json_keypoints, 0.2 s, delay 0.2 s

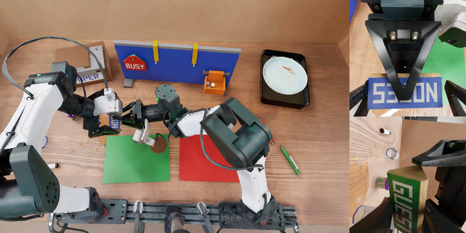R 273 180 143, -12 99 -10, -9 9 99, 36. L 265 192 159, 11 -59 -80, -99 -11 -5, 94. Camera -47 1 799, 45 0 -89, 1 -100 1
{"right": {"points": [287.0, 61.0, 155.2, 275.8, 176.9, 115.2, 270.5, 182.1, 170.6]}, "left": {"points": [252.3, 261.7, 255.3, 208.5, 185.0, 156.1, 321.5, 198.0, 161.5]}}

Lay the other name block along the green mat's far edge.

{"right": {"points": [279.5, 56.3, 159.8, 271.9, 173.5, 133.4, 271.0, 176.2, 153.2]}, "left": {"points": [233.1, 313.4, 317.1, 198.9, 242.8, 209.6, 311.2, 262.8, 222.0]}}
